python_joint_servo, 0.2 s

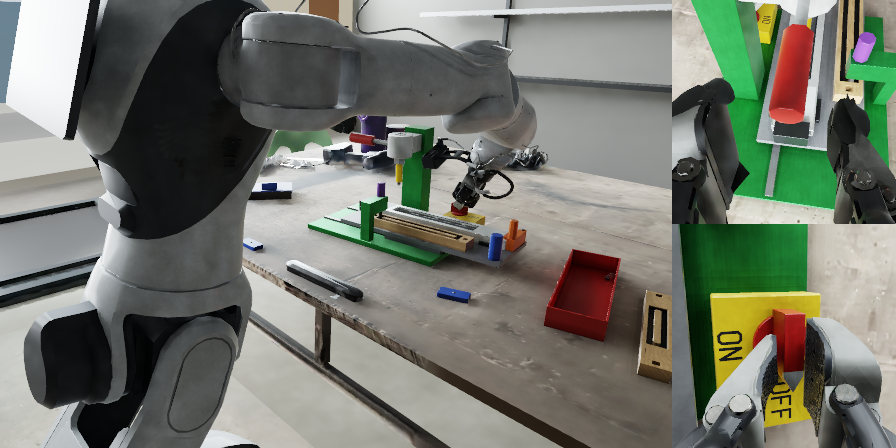R joints 4 -73 -26 -40 -52 -49 -8, 614 -93 66, 21 52 -82, 94 13 33, 13. L joints -27 -32 43 -89 18 -42 21, 483 162 235, 25 -90 -35, -96 -27 0, 45. Camera -370 -711 445, 64 68 -36, 73 -68 0
right.servo_j([0.078, -1.274, -0.454, -0.698, -0.909, -0.861, -0.135])
right.gripper.move(0.013)
left.servo_j([-0.464, -0.561, 0.758, -1.550, 0.317, -0.741, 0.362])
left.gripper.move(0.045)

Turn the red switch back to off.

right.servo_j([0.082, -1.281, -0.470, -0.701, -0.935, -0.849, -0.149])
right.gripper.move(0.009)
